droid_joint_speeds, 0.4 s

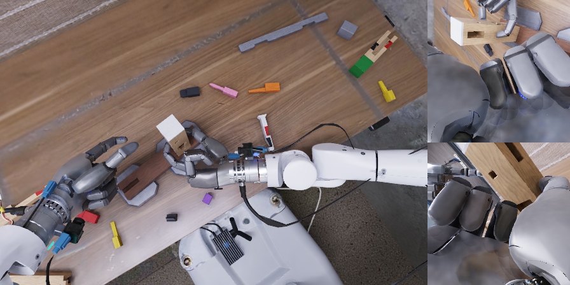R joints -20 -50 -78 -98 -165 -20 5, 559 -3 134, 98 17 4, 17 -98 -4, 40, tips -24 -140 237, -22 -186 238, -4 -138 138, 19 -142 130, 32 -145 124. L joints 11 61 42 -109 -72 59 -4, 552 85 248, -15 -94 -30, 46 20 -86, 94, tips -62 117 230, -64 226 227, -18 138 131, 4 142 127, 22 145 123. Camera 386 2 768, 18 -11 -98, -54 -84 0

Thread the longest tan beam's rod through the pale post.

[0.01, -0.01, -0.01, -0.01, 0.01, 0.02, -0.01, 0.33, -0.010, 0.027, 0.006, -0.013, -0.029, 0.006, 0.000, 0.000, 0.000, 0.000, 0.000, 0.000, 0.000, 0.000, 0.000, 0.00, 0.00, 0.00, 0.00, 0.00, 0.00, 0.00, 0.00, 0.000, 0.000, 0.000, 0.000, 0.000, 0.000, 0.000, 0.000, 0.000, 0.000, 0.000, 0.000, 0.000, 0.000, 0.000]
